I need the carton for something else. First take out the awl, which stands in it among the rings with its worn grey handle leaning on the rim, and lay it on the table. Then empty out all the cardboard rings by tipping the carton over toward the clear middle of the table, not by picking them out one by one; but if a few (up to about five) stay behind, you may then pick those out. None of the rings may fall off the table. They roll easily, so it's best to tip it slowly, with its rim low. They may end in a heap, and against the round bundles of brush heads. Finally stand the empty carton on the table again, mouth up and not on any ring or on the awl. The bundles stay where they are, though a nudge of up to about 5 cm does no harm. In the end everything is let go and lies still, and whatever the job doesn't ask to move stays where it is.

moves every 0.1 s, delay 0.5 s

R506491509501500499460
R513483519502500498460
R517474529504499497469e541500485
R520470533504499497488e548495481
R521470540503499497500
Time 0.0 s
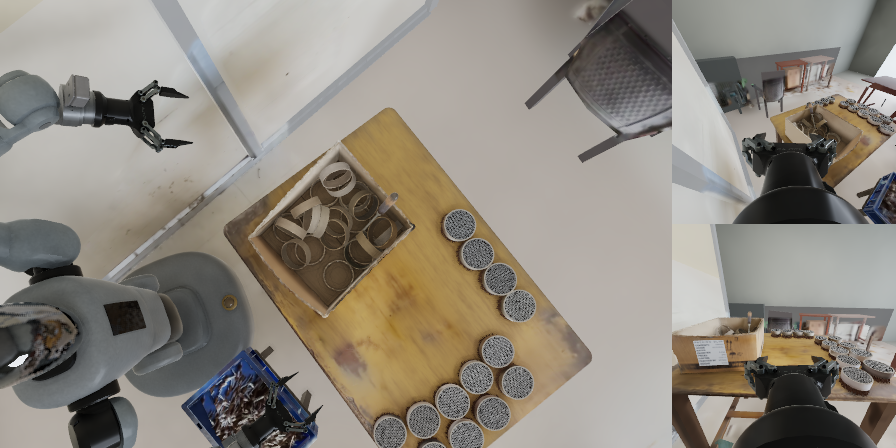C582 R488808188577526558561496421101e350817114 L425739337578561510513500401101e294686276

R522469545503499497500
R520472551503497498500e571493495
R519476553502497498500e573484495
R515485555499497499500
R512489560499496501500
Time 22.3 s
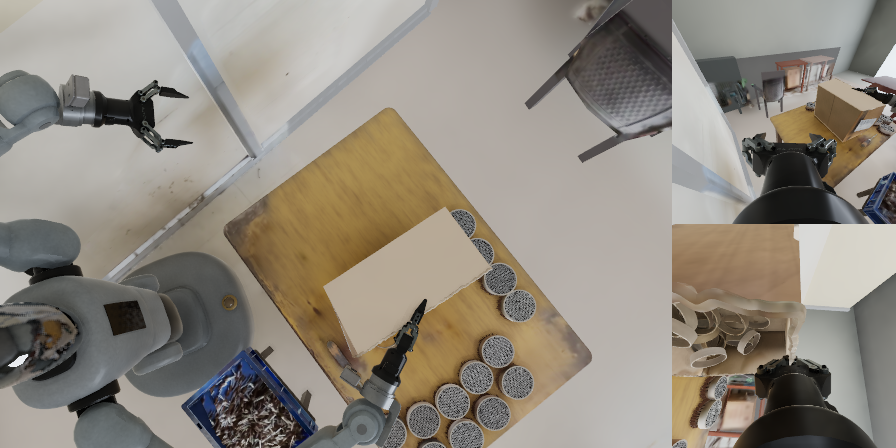C582 R552765244548496588493400499005e445777123 L425739337578561510513500401101e294686276

R510503481507500505496
R511503481507500504496
R511504481508501505496
R509504482508501505496
R508504482507500505496
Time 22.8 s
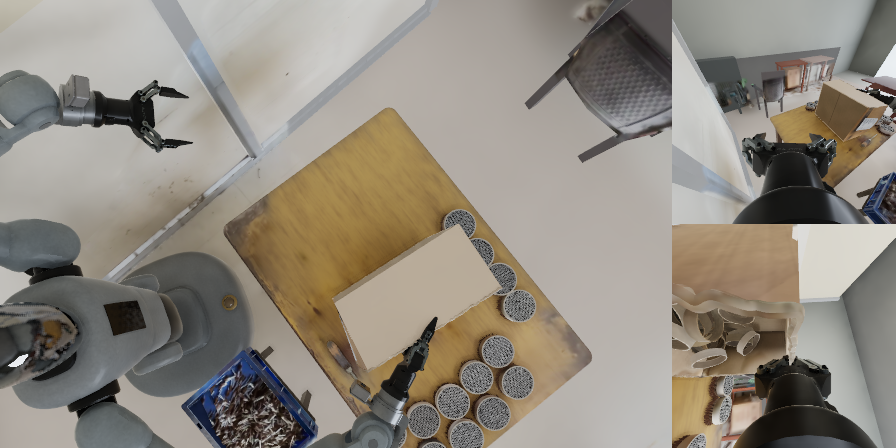C582 R559768234549489586502401487005e444781122 L425739337578561510513500401101e294686276

R509503481507500505496
R509504482507501504496
R508506483507501504496
R507507484507500505496
R506507484507500505495
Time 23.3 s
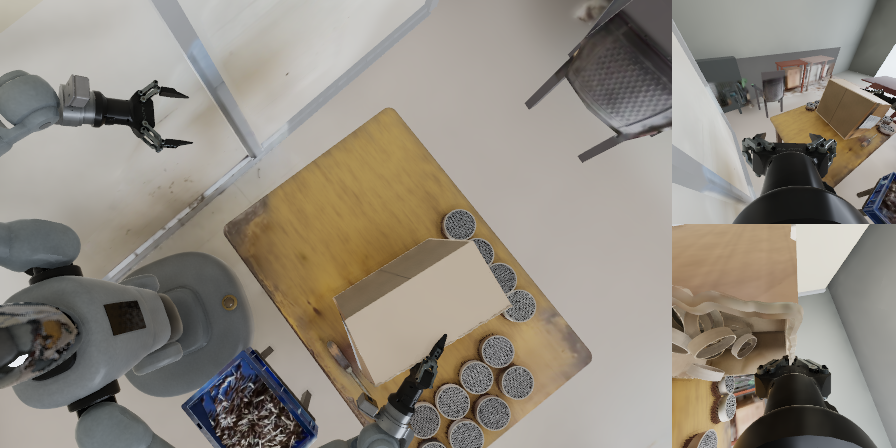C582 R564768224551482584509404474005e444783122 L425739337578561510513500401101e294686276

R505508485507500505495e498511503
R504509487507500505495e497513503
R504509488508500505495
R503509487508500504495
R503511488507500504495
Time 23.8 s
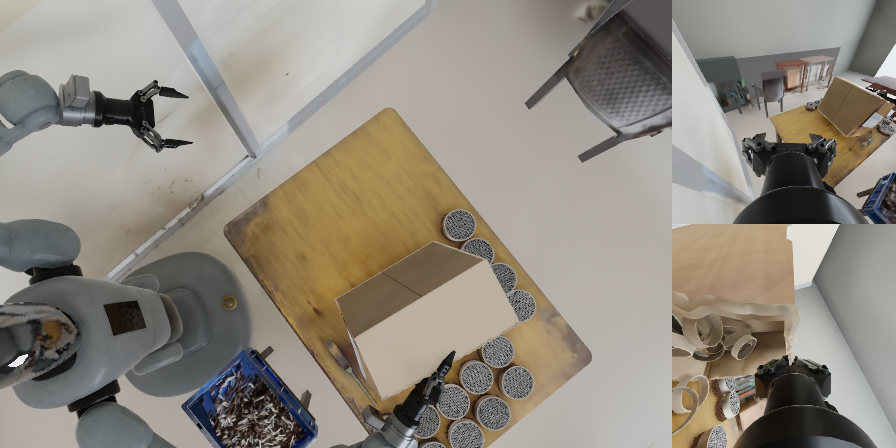C582 R569769215554476580516409462006e443785123 L425739337578561510513500401101e294686276

R502512489507501505494
R501512490507501504494
R500513490507500504494
R500509494504499503494
R499506499e499507503
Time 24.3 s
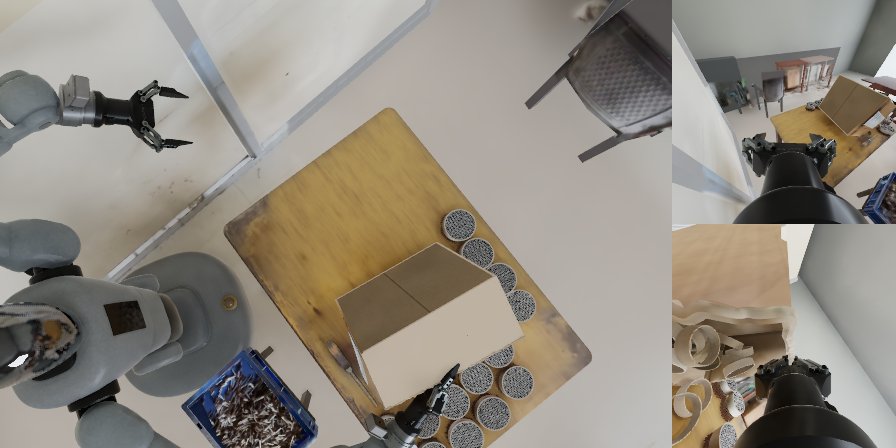C582 R572772208557470576522416450006e442789124 L425739337578561510513500401101e294686276

R498503501e499506503
R498503501
R498505502
R498505502
R499504502
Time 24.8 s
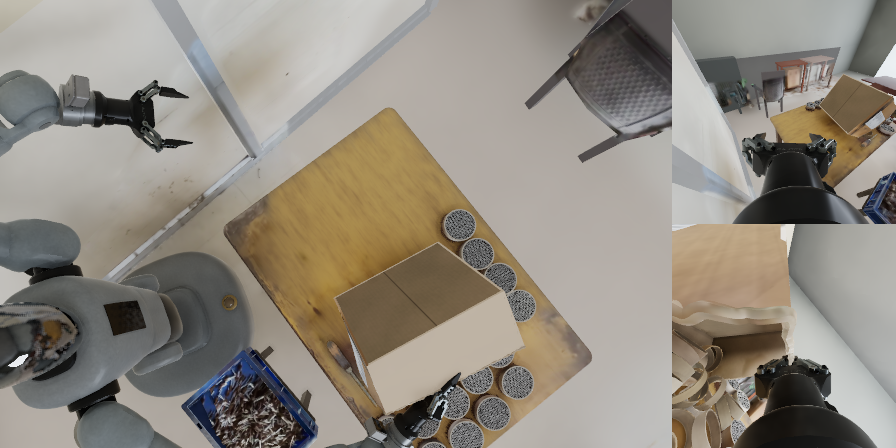C582 R573775203560466572526423442006e441792124 L425739337578561510513500401101e294686276

R499503501
hold
hold
hold
R500503497503500501494
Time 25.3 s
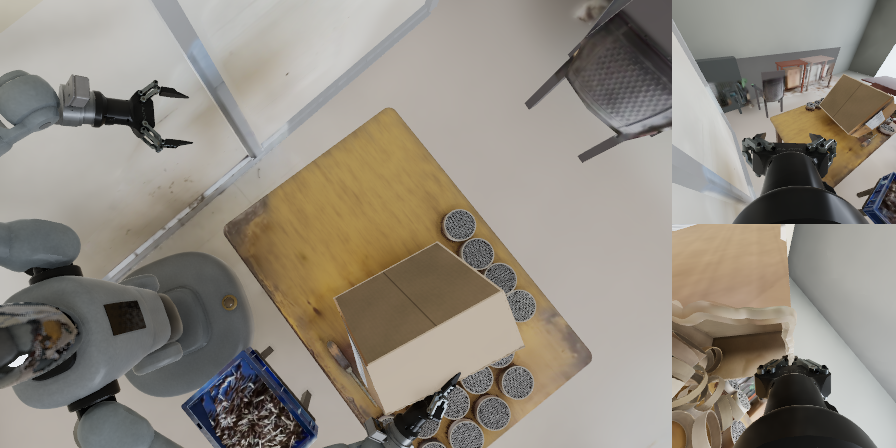C582 R573776203560466572526423441006e441793125 L425739337578561510513500401101e294686276

R501507494506501503494
R500508496507501504494
R498507499506500503494
R496505503505500503494
R495504505505500502494e493513502
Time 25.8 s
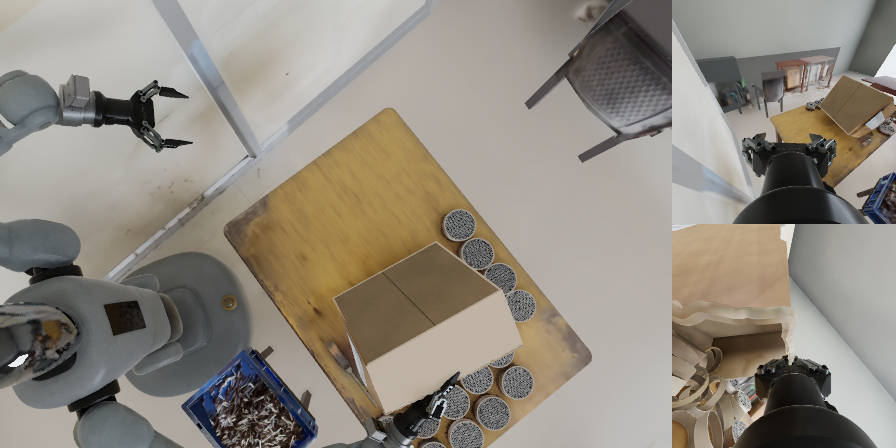C582 R572776203560465572527424441006e441793125 L425739337578561510513500401101e294686276

R493502507504500501494e493514502
R492503508503500502494
R491502510
R492500510
R493500509501500500494
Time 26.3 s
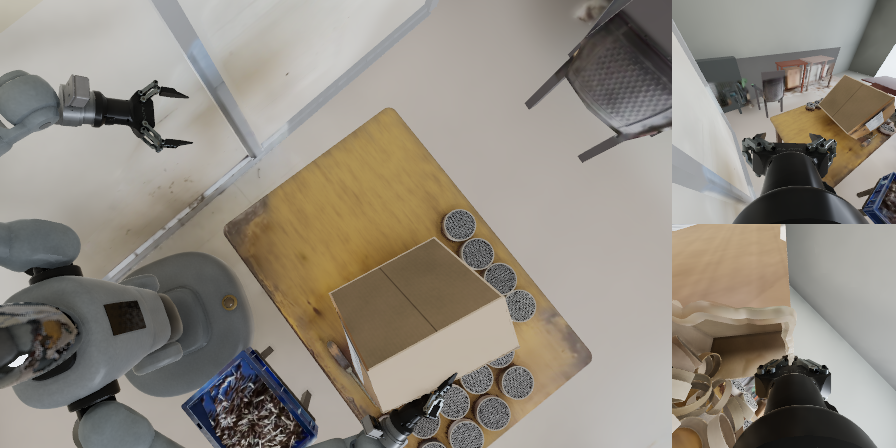C582 R572780202563462568530431434006e439796125 L425739337578561510513500401101e294686276

R492500509e494511502
R492501510e493512502
R492500510
R492499510
R492499510
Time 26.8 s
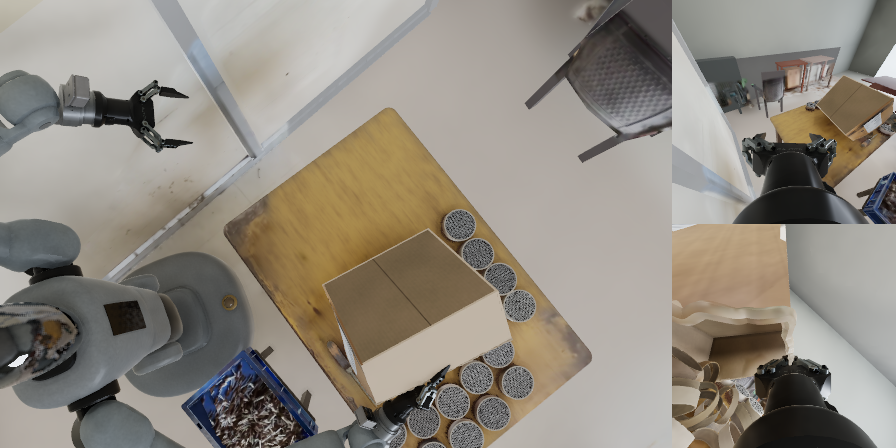C582 R568781207563461567532435431006e436800125 L425739337578561510513500401101e294686276

R492499510
R492499510
R492498510501500500494e495508501
R492498510e495509502
R492496510
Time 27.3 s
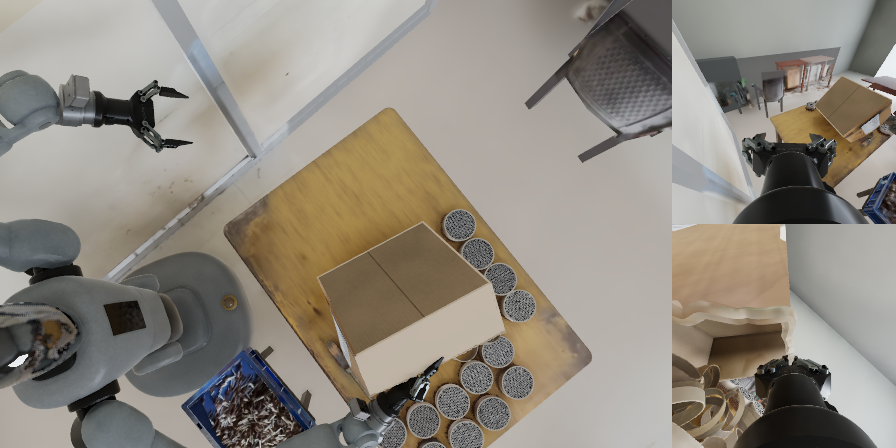C582 R564782211564461566532435431006e434804125 L425739337578561510513500401101e294686276

R492493510
R492488509
R493485508
R493480508
R493476509
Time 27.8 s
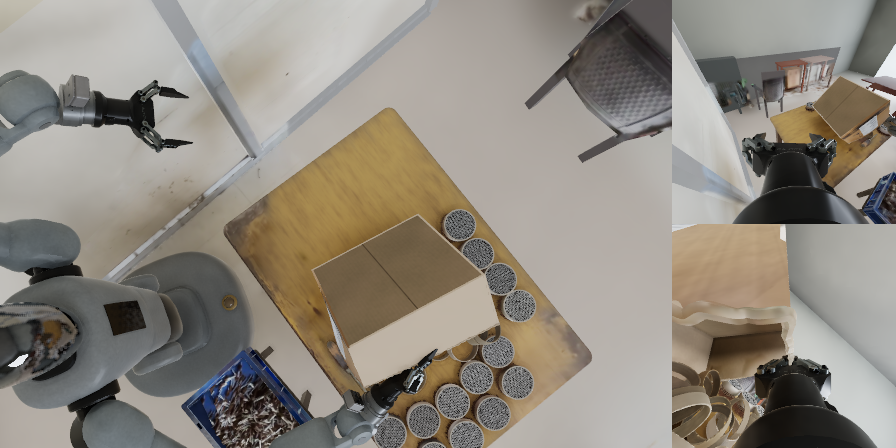C582 R561781216564460566532436430006e433806125 L425739337578561510513500401101e294686276

R491470512498499499494e500499499
R490468514497499498494e501498500
R489465514497500496494
R489466517494500496494
R489466516494500496494
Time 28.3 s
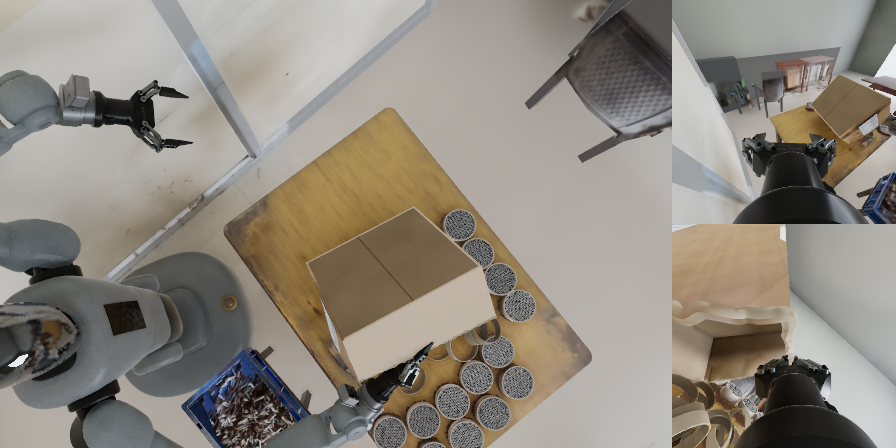C582 R558776220564461566532436430006e432805123 L425739337578561510513500401101e294686276

R489469515495499496494
R491477513496499497494
R494480510497500497494
R497488506
R498495503
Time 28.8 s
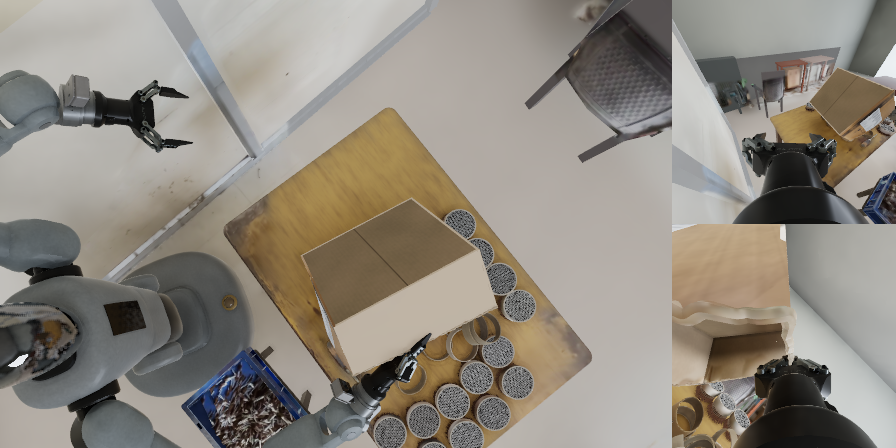C582 R553761227563463569530430435006e433802123 L425739337578561510513500401101e294686276

hold
hold
hold
hold
hold
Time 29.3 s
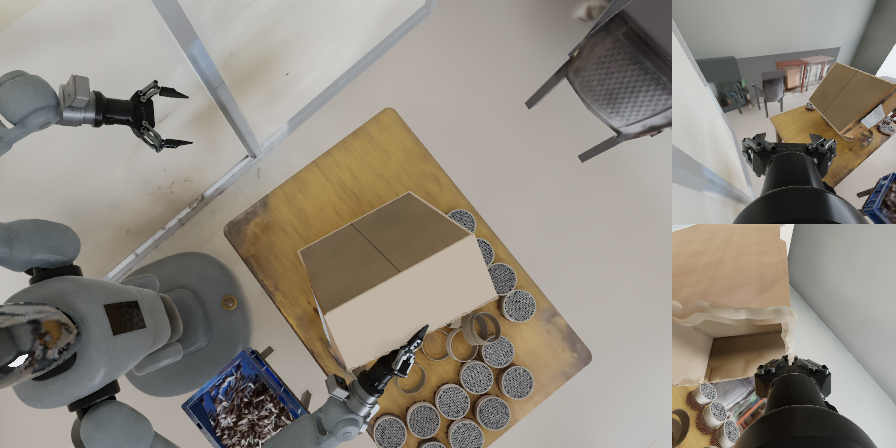C582 R550751231561464571527426439006e436799123 L425739337578561510513500401101e294686276

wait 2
R495497508496500498494
R491494516492500496494
R485490525489499495494
R483489528487499494494
R479489534485499492494
R478489537485499491494
R476491539485499491494
R476492541484499491494
R477494540484498491494e516494518
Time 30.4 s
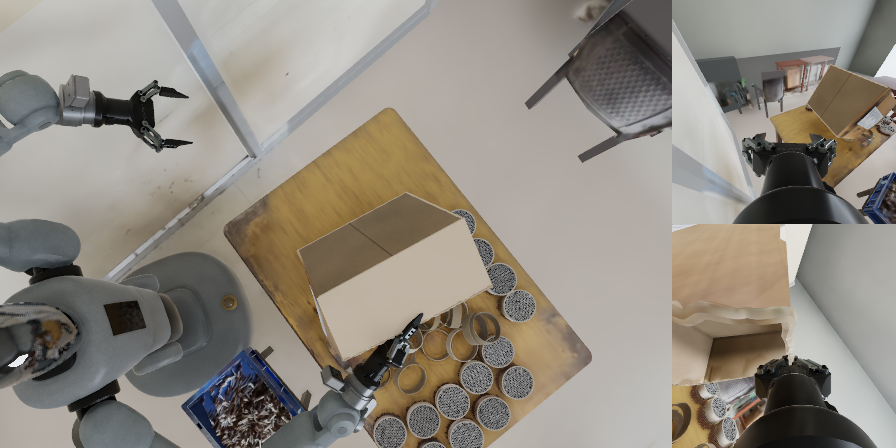C582 R546750239559471575523416450006e438797123 L425739337578561510513500401101e294686276

R478493539485498491494e516494520
R481494537485499491494
R482493535485499490494
R482494534485498490494
R483496532485498491494
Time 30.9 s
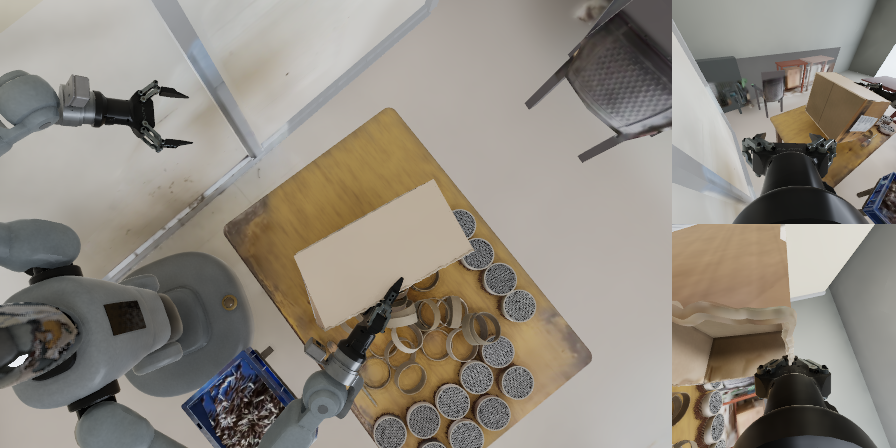C582 R535747258555486583508403478006e444791128 L425739337578561510513500401101e294686276

R482497531485498490494
R482499530485498490494
R481503529484497490495
R480504528485497490495
R481508527485498490495e510489524
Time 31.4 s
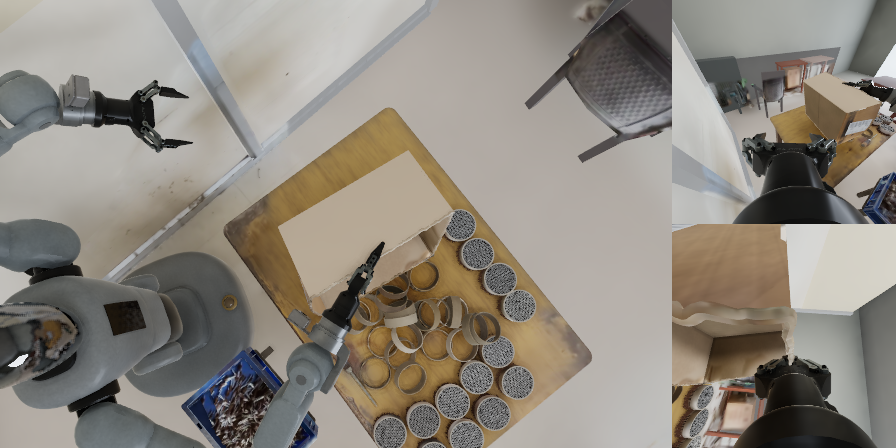C582 R526747277551502586492401507006e452784138 L425739337578561510513500401101e294686276

R480512527485498490496e510490526
R478516528485497490496
R478518526485498489496
R478522524485498489496
R477524524485497489496
